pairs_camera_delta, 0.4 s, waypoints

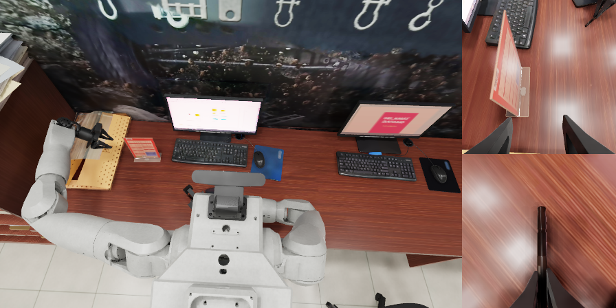R -193 257 1368, -38 13 92, 69 -62 37, 8. L -599 -54 1262, 72 34 60, 2 86 -51, 45. Camera 1331, 2 -50 -86

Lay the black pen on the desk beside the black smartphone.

R: position x=+0 y=+0 z=+0 rotation rx=-0.5 ry=-0.4 rz=+0.3 grip=+18 | L: position x=+0 y=-2 z=-1 rotation rx=+0.1 ry=-0.1 rz=+0.0 grip=+1
